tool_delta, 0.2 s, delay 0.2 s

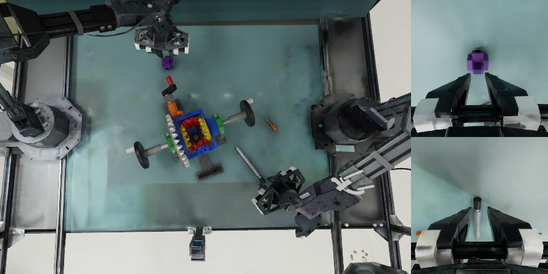R 197 756 -20, -16 97 19, -79 -1 -61, 26. L -114 725 382, -2 100 -1, 100 2 -7, 22. Camera 797, 2 99 16, 100 -2 0

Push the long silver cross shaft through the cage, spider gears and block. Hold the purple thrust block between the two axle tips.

R500498517502499501501 L501500513500499501501
